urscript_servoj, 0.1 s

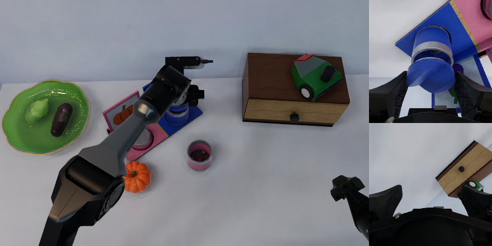R joints -8 37 -28 1 45 45, 192 -325 195, 66 -10 -75, 62 63 47, 98. L joints -31 138 -126 13 60 -36, 509 33 98, 43 -1 -90, 2 100 -1, 64. Camera 3 2 855, 49 1 -87, -1 -100 -2
servoj([-0.1396, 0.6513, -0.4926, 0.0098, 0.7818, 0.7860]) # right
rq_move(4) # right
servoj([-0.5393, 2.4040, -2.2003, 0.2220, 1.0476, -0.6219]) # left
rq_move(92) # left

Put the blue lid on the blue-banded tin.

rq_move(1) # right
servoj([-0.5361, 2.4072, -2.1803, 0.2259, 1.0256, -0.6251]) # left
rq_move(135) # left
